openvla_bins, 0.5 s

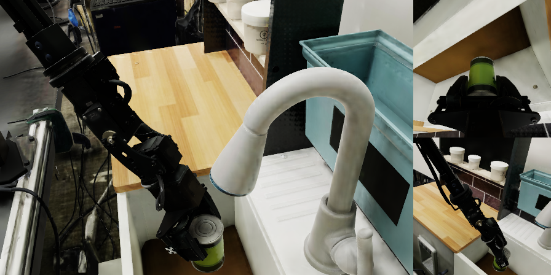R -7 116 446, 52 76 39, 33 -60 73, 41. Camera 484, -5 -79 -62

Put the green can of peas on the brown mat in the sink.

133 149 143 128 128 128 178
